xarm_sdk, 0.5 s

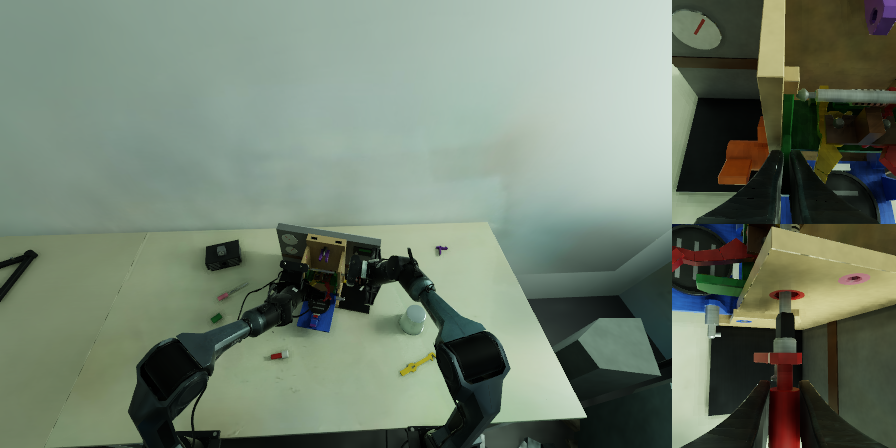R 412 -143 148, 39 34 -85, 92 -22 34, 17. L 413 35 126, 71 -18 -68, -24 -97 1, 6. Camera -54 -41 936, 66 -3 -75, -3 -100 1
right.set_servo_cartesian([412.0, -143.1, 148.3, 158.5, -23.4, 85.7])
right.set_gripper_position(142)
left.set_servo_cartesian([412.7, 34.8, 126.3, 179.1, -46.8, -13.0])
left.set_gripper_position(49)

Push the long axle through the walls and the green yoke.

right.set_servo_cartesian([414.5, -134.8, 148.5, 157.4, -23.2, 86.2])
right.set_gripper_position(0)
left.set_servo_cartesian([412.7, 34.7, 126.4, 179.1, -46.8, -13.0])
left.set_gripper_position(0)
